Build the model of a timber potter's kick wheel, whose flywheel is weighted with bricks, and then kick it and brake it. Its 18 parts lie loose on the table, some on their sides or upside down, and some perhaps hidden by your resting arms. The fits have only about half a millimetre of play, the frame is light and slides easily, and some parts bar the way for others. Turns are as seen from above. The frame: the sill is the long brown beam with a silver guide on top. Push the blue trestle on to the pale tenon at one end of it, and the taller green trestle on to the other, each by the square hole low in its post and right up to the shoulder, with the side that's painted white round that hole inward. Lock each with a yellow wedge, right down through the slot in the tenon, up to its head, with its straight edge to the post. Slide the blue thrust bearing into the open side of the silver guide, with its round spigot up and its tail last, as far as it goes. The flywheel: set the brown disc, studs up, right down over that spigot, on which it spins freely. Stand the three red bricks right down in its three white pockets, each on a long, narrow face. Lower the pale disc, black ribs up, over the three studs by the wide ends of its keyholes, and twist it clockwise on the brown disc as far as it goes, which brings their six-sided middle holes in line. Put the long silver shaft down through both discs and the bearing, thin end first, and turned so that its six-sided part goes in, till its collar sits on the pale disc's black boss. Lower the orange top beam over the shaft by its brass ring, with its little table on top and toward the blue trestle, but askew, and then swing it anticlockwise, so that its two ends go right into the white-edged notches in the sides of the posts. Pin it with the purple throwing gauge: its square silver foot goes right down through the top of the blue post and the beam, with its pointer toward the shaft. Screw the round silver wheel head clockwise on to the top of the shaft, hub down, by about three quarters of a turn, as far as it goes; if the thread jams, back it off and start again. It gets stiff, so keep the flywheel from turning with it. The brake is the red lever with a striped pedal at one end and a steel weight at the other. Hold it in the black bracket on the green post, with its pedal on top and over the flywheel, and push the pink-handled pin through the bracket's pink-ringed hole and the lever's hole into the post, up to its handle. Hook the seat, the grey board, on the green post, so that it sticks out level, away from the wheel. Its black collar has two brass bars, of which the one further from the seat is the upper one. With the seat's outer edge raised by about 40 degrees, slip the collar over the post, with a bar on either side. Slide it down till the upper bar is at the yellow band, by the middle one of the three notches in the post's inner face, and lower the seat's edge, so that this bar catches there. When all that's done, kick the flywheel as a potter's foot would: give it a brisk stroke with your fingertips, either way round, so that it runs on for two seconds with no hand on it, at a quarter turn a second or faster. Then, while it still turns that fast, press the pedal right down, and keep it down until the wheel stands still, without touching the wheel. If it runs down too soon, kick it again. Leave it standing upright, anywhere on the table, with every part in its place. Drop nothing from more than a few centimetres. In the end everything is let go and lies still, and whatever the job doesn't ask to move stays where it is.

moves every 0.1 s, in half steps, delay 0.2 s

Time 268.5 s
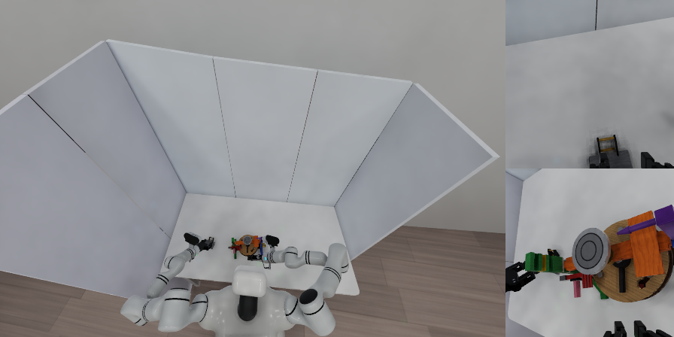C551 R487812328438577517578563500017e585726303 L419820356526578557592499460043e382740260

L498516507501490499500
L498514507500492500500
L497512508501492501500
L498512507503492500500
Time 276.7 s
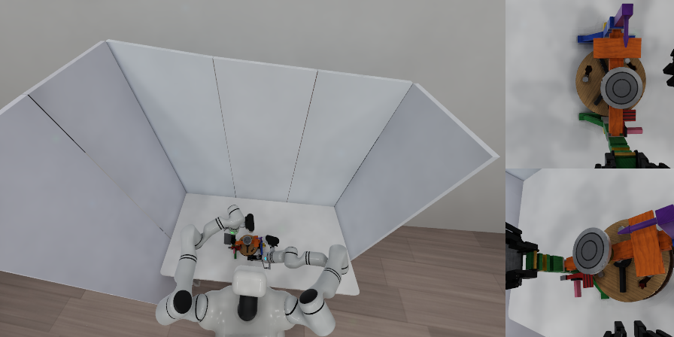C551 R486812327438577517578563500017e586727302 L462793349487599499506499400030e428716324

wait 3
L500508500
L500514500
L500518500
L500516500
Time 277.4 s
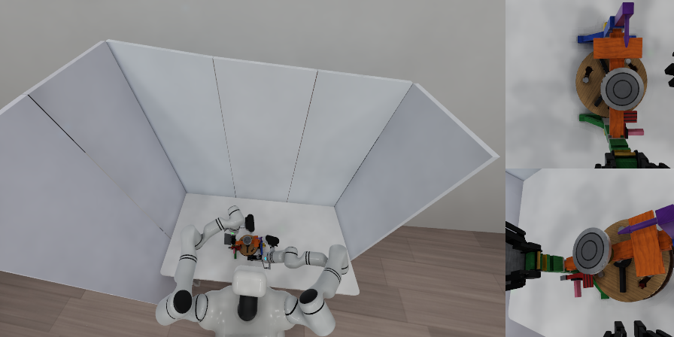C551 R486812327438577517578563500017e586727302 L462795349487599499506500400030e428717324

L500510500
L500506500502502487490
L500504500502502476490
L493502501500498472490
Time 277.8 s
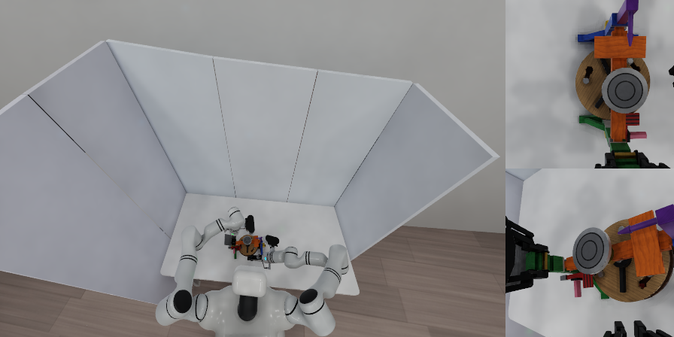C551 R486812327438577517578563500017e586727302 L462797349489599499505500400030e426718323

L494502500500498472490
L494502500500498472490
L497500500500500472490
L497500500502500476490
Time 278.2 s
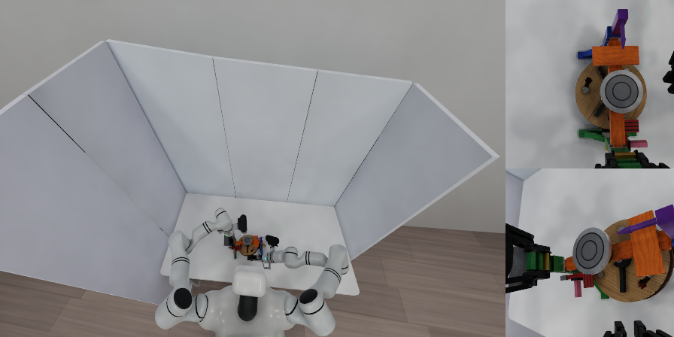C551 R486812327438577517578563500017e586727302 L462798349511599500505499400030e412723319

L497502500502498479490
L497502500500498480490
L497500500500498480490
L497500500502500482490
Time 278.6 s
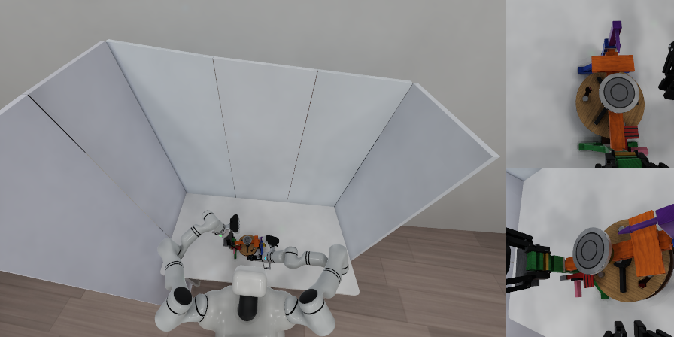C551 R486812327438577517578563500017e586727302 L462798349527596501505500400030e402727313

L497500500500500483490
L497502500499498484490
L497502500500498483490
L497500500502500484490
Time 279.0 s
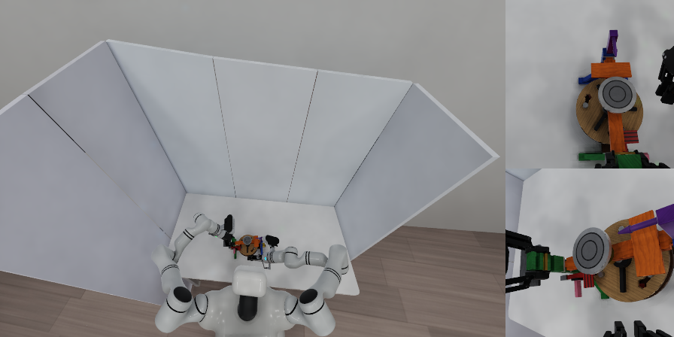C551 R486812327438577517578563500017e586727302 L462798349539592501505499400030e397730307

L496500499500498486490
L497500500500498492490
hold
hold
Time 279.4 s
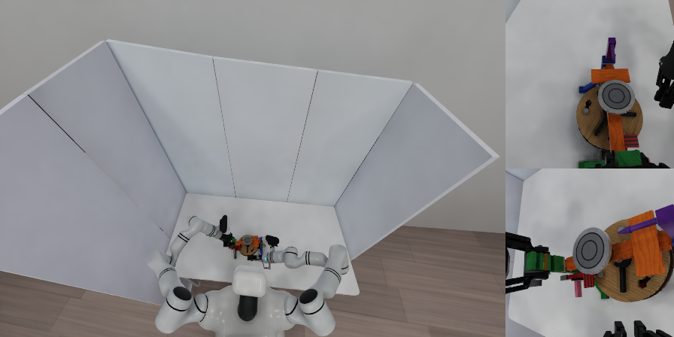C551 R486812327438577517578563500017e586727302 L462798349547588502505500400030e394733304

hold
L499500499499500499514
L499500499499500499511
L500500500500500500509
hold
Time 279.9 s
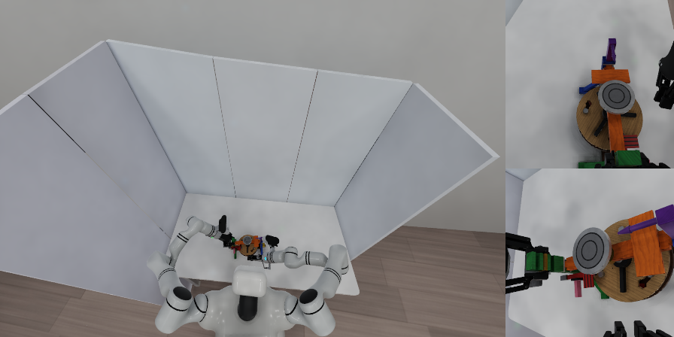C551 R486812327438577517578563500017e586727302 L462798349548587502505499400039e394733303

hold
hold
R493496515504506490483 L486474500
R485492531506510483483 L472450500
R483492522506506489493 L476460501
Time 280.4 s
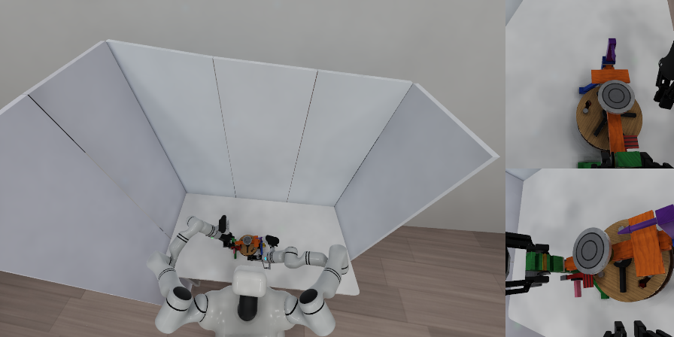C551 R487812329441579518580560498008e584728303 L461797349548587502505499400040e393732303

R481498524503506489500 L480468500
R477500531503506486500 L483466497
R473496532506504489500 L483464500
R478498524503504492500e459514515 L484472498
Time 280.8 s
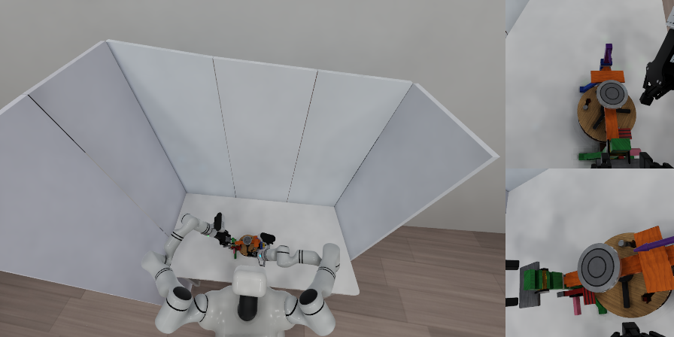C551 R483811334450583524585553494000e577732306 L456789349548587502505500400040e390728303

R489500514 L492484500
R489504508501502496500 L500496500
R491508508503504494500 L503498500
R489506511
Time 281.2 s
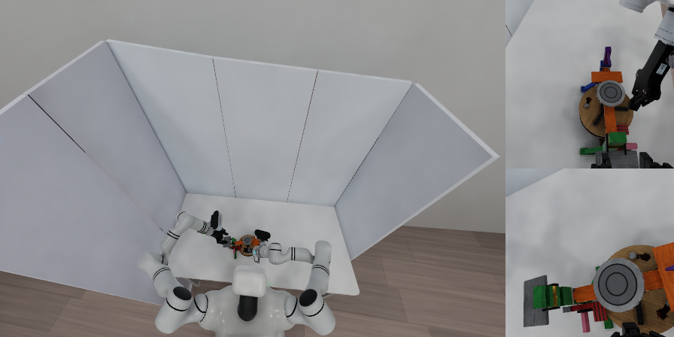C551 R480812338454585526587549493000e570734309 L454785349548588502505500400040e388726303

R490508510501502496500
R493506510501502496500
R489504508501502496500
R493506510
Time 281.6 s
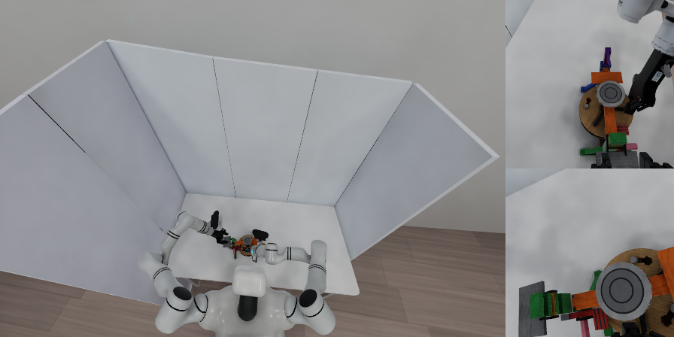C551 R478813340457586528588546492000e566735310 L454785349548588502505500400040e388726303

R494502506
hold
hold
hold
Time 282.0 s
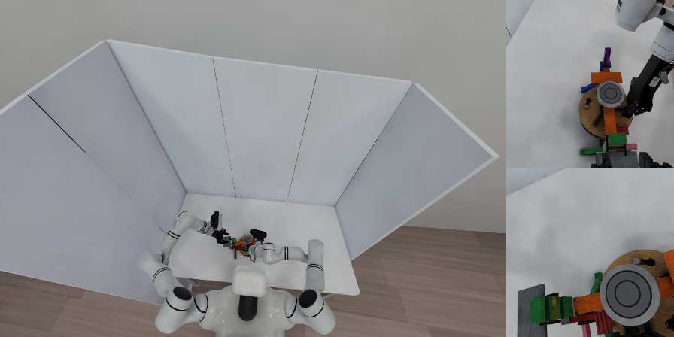C551 R478814341459587529589545491000e563735311 L454785349548588502505500400040e388726303

R496504504503502494500
R493510507502502490500
R490512504502500490500
R493512504502500490500
R496510501
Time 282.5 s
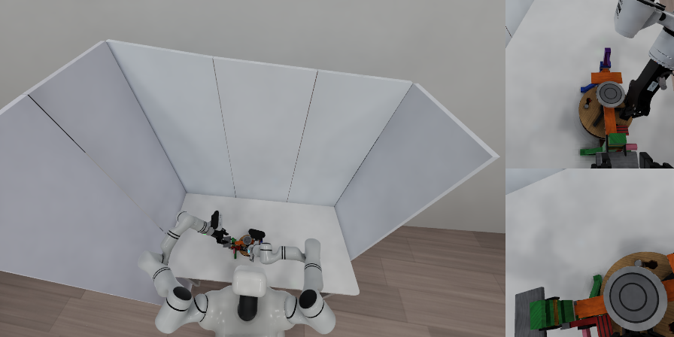C551 R477815342464588530591541490000e559735312 L454785349548588502505500400040e388726303

R496508501500502494500
R497512503502502493500
R493508501
R497504500
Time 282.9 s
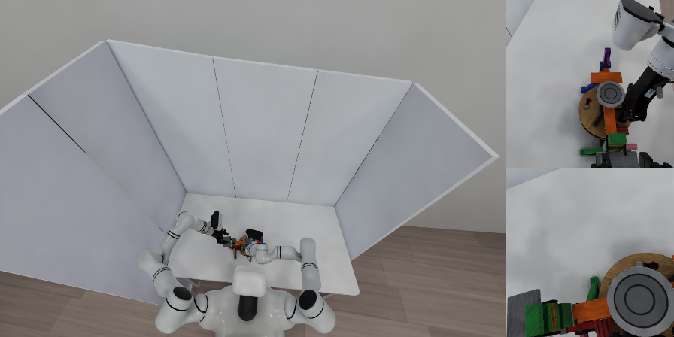C551 R476818343468590531593536490000e555735313 L454785349548588502505500400040e388726303

hold
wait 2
R530500499
R559500498
R576504501
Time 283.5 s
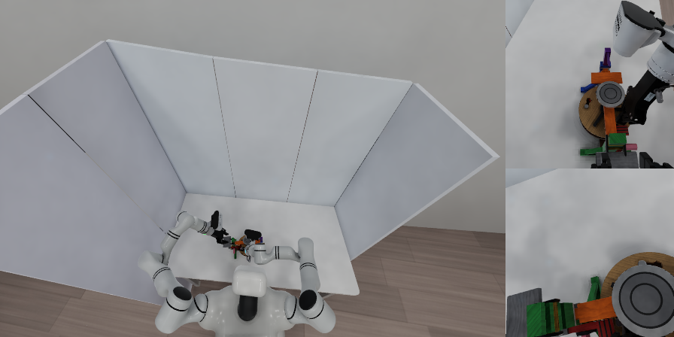C551 R476818342468589531593536491000e556735313 L454785349548588502505500400040e388726303

R551502503
R553468482
R557428458e560482484
R546452475e540492486
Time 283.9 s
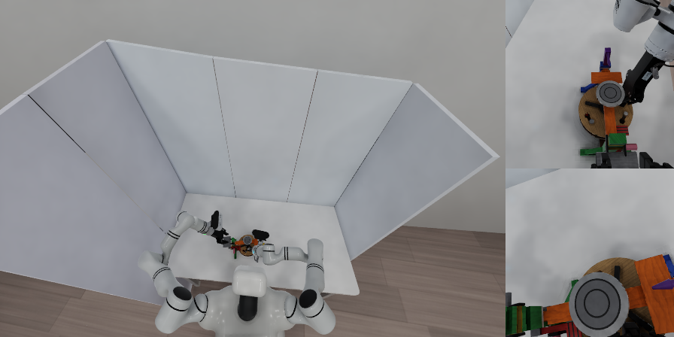C551 R487815340468590531593536491000e565734311 L454785349548588502505500400040e388726303

R523492497
R506502500
hold
hold
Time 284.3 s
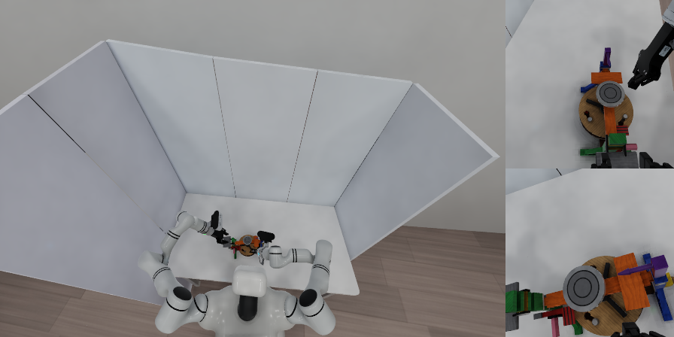C551 R493809337469590532593536490000e571732310 L454785349548588502505500400040e388726303

hold
hold
R474494505493504507500
R448488509489508514500
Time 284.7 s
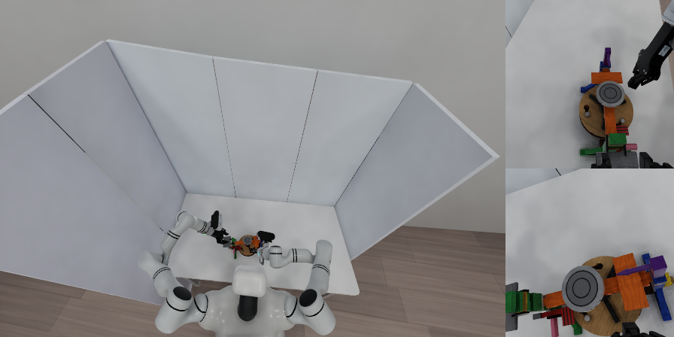C551 R493809337469590532593536490000e571732310 L454785349548588502505500400040e388726303

R432488510488508520500
R431494506487506521500
R438502508488508520500
R445506506490506515500e476530490
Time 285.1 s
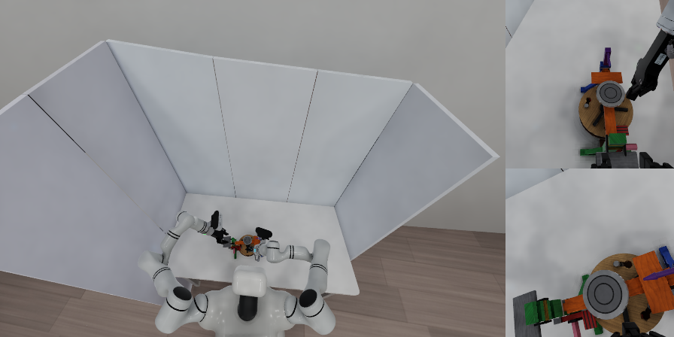C551 R482808340460588526587545481000e567734310 L454785349548588502505500400040e388726303

R455508502490504513500e478528488
R465510498491504511500
R472508500494504508500
R476506501496504507500
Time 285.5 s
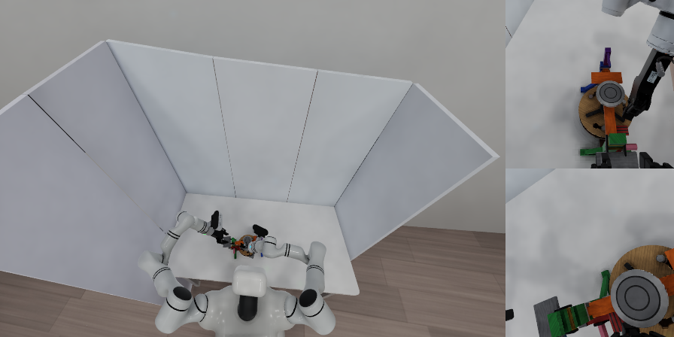C551 R473809341453585522582552475000e563738309 L454785349548588502505500400040e388726303

R480506500497502506500
R483506500497502506500
R484506501497502506500
R484504501497502506500
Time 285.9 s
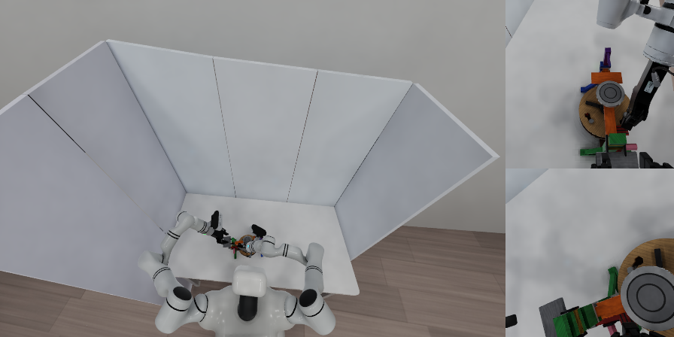C551 R470811342450584521579554472000e562740309 L454785349548588502505500400040e388726303

R484504498
R490502498
R493500498
hold
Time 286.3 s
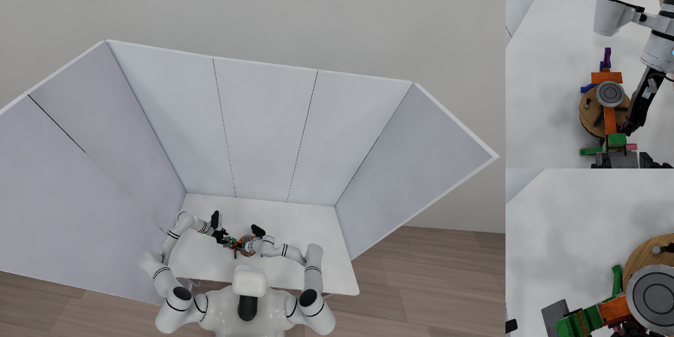C551 R468812342448583521578556470000e561740308 L454785349548588502505500400040e388726303

hold
hold
R497504500
R499510501
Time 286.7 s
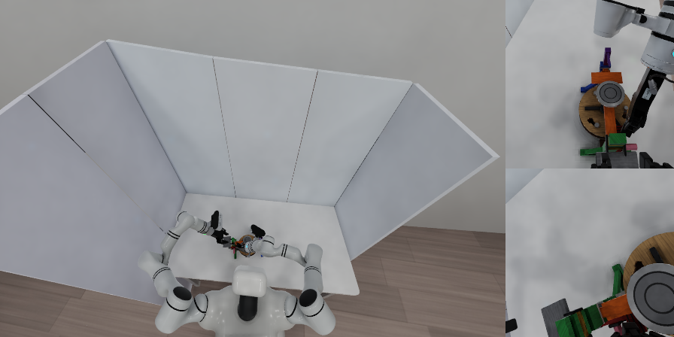C551 R467812342448583521578556470000e560741308 L454785349548588502505500400040e388726303

R500516500
R500516497
R500510497
R500504497
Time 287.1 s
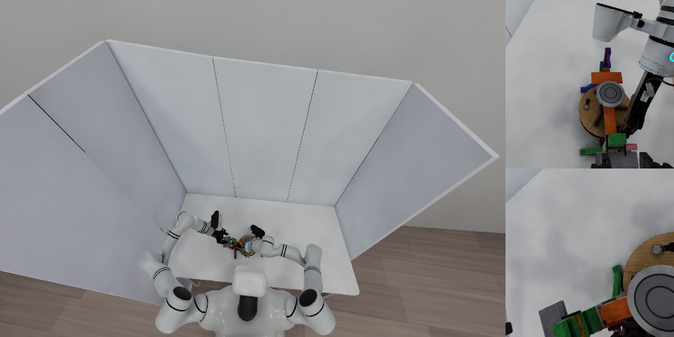C551 R467814342448583521577556470000e560741308 L454785349548588502505500400040e388726303

hold
hold
hold
hold
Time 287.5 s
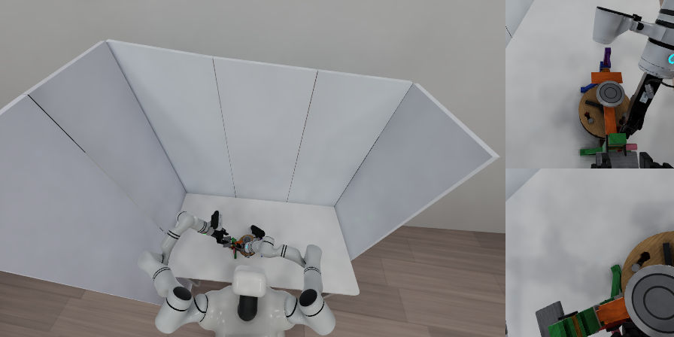C551 R467814342448583521577556470000e560742307 L454785349548588502505500400040e388726303

R499502499
R499504499
hold
R503504500
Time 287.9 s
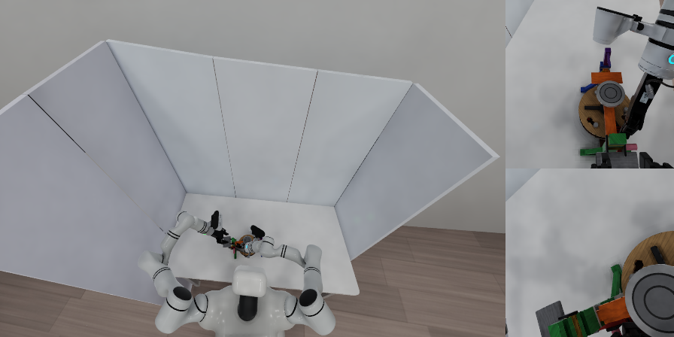C551 R467814342448583521577556470000e560742307 L454785349548588502505500400040e388726303

R503504500
R503504500
R503504500
R503504500
R503504500
R503504500
R503504500
R503504500
R503504500
R503504500
R503504500
R506504500
R508506500
R508506500
R507506499
R507506499
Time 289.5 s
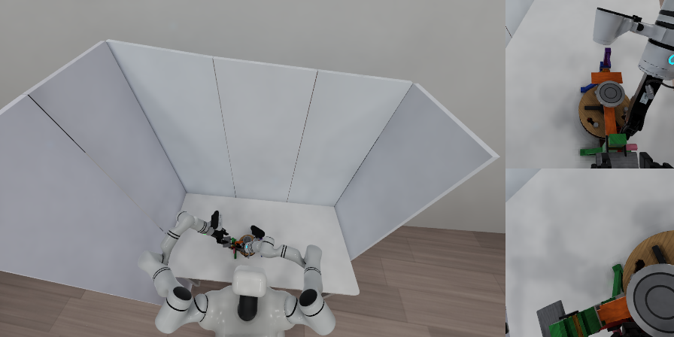C551 R467814342447582521577557471000e560742307 L454785349548588502505500400040e388726303

R507506499
R507506499
R507506499
R507506499
R507506499
R507506499
R507506499
R507506499
R507506499
R507506499
R504490499
R501476499
R520456472
R540446444
R549466455500500500540
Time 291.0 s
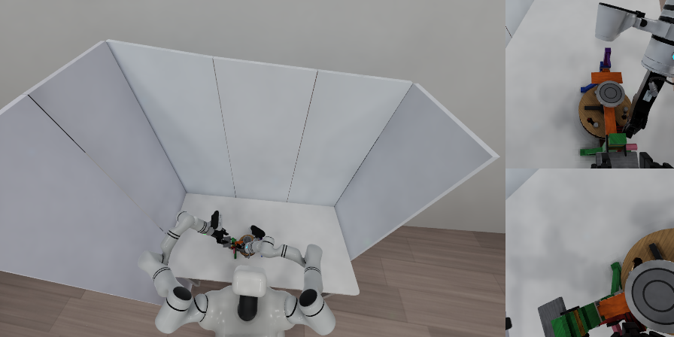C551 R467809339447583520577556470000e562741307 L454785349548588502505500400040e388726303

R540486481499502499540
R528492489499502499536e521506482
R517490489500500500516e514508483
R516492490500500500505
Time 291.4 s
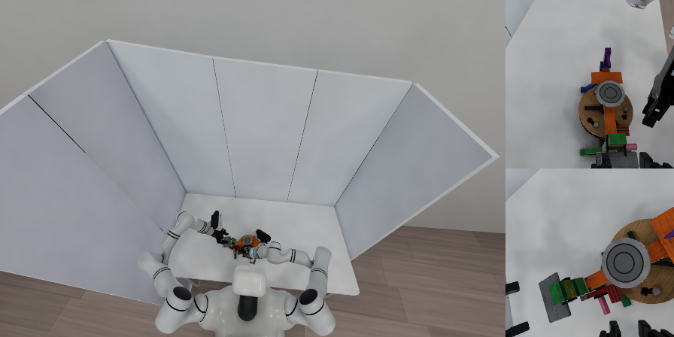C551 R475805331448583519577556470040e570740304 L454785349548588502505500400040e388726303

R513492493
R513494496
R511494494
R511494494
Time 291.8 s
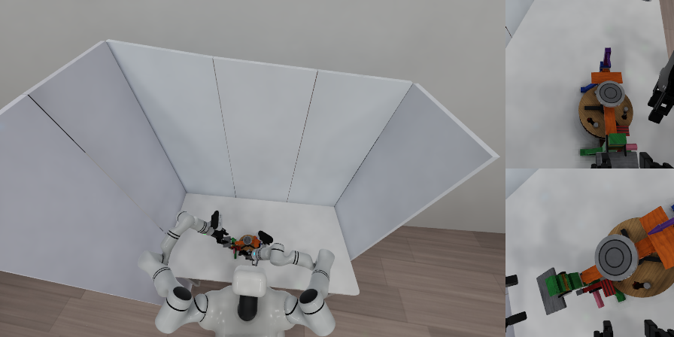C551 R477803329447583519577556470044e572741302 L454785349548588502505500400040e388726303

R511496497
R507496502
R506498503
R503498503
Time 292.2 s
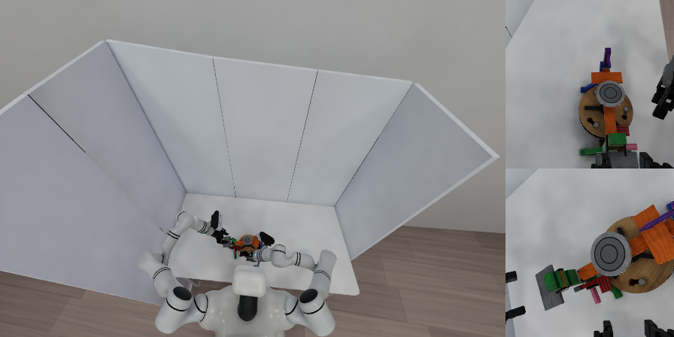C551 R479803327448583519577556470044e574741301 L454785349548588502505500400040e388726303

hold
hold
hold
hold
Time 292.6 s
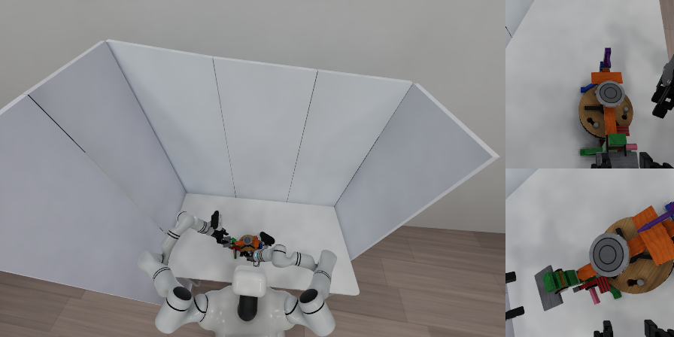C551 R479803327448583519578556470044e574741301 L454785349548588502505500400040e388726303

hold
hold
hold
hold
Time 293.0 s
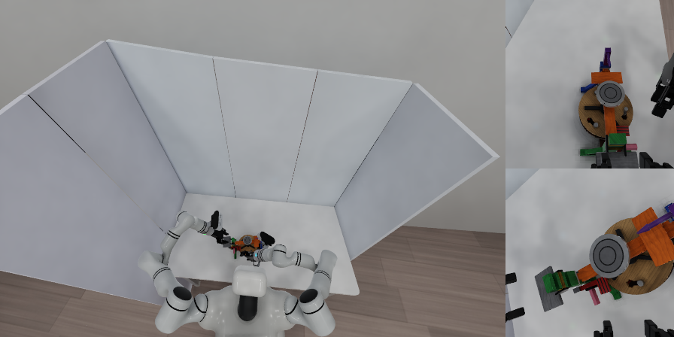C551 R479803328448583519577556470044e574741301 L454785349548588502505500400040e388726303

hold
hold
hold
hold
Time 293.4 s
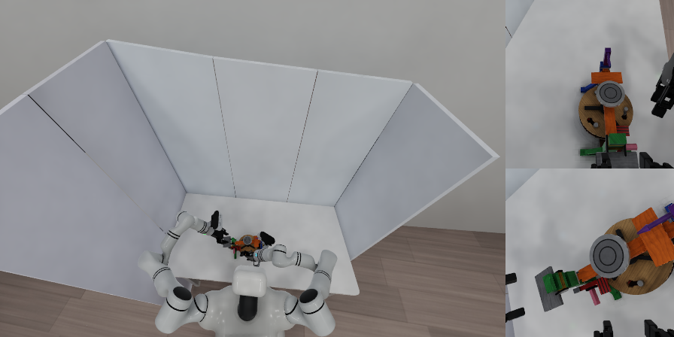C551 R479802328448583519577556470044e574741301 L454785349548588502505500400040e388726303

done
